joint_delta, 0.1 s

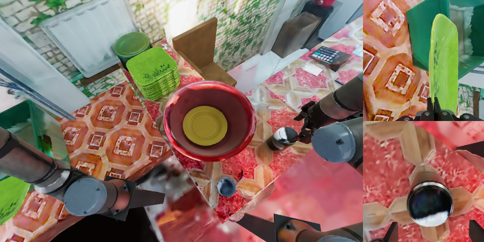R joints -65 -77 -126 -64 94 124, 390 -334 372, 1 9 -100, -99 17 0, 87. L joints 80 -78 -122 -104 58 52, -185 697 413, 56 44 -71, 56 43 71, 4. Camera 72 3 962, 43 18 -88, 20 -97 -10

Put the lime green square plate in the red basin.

R500500500500500500501 L447496517493503493496
